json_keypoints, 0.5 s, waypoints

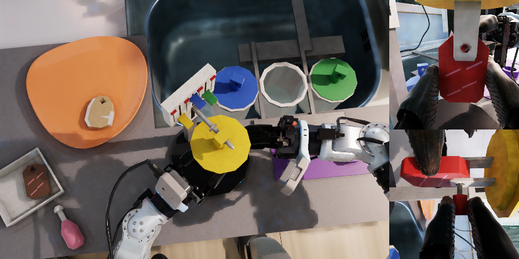R 304 -71 143, 34 94 -3, 7 1 100, 13. L 289 -28 116, 45 -88 14, -89 -46 1, 42. Camera 163 45 803, 25 -7 -97, -28 -96 0
{"right": {"points": [262.3, -184.0, 146.9, 302.6, -71.6, 126.4, 304.9, -71.3, 159.7]}, "left": {"points": [234.0, 77.6, 99.3, 261.1, -42.1, 116.6, 316.1, -13.7, 116.3]}}

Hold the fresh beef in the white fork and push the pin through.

{"right": {"points": [256.0, -172.0, 148.7, 297.5, -59.8, 134.9, 298.9, -59.7, 154.8]}, "left": {"points": [234.4, 77.8, 99.2, 265.9, -39.5, 116.5, 311.4, -16.2, 116.2]}}
